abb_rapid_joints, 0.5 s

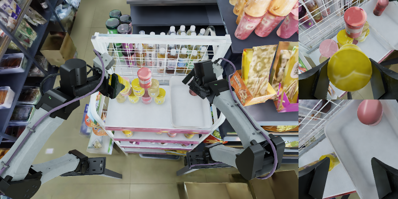R joints 15 72 61 -39 17 53, 326 -248 200, 67 -13 -73, -55 -74 -38, 77. L joints -31 66 74 -34 14 4, 279 98 335, 63 -65 -42, -71 -71 3, 63. Camera -101 -22 896, 46 -1 -89, -5 -100 -1
T_ROB_R: MoveAbsJ [14.9,71.6,61.4,-39.4,17.0,52.6], vmax, fine, tool0;
T_ROB_R: g_MoveTo 76.8;
T_ROB_L: MoveAbsJ [-30.6,66.0,74.4,-33.9,13.7,4.2], vmax, fine, tool0;
T_ROB_L: g_MoveTo 63.0;

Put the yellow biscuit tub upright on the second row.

T_ROB_R: MoveAbsJ [17.0,75.3,49.0,-17.3,31.9,36.3], vmax, fine, tool0;
T_ROB_R: g_MoveTo 75.9;
T_ROB_L: MoveAbsJ [-25.1,96.9,109.5,-62.3,24.2,29.1], vmax, fine, tool0;
T_ROB_L: g_MoveTo 52.9;
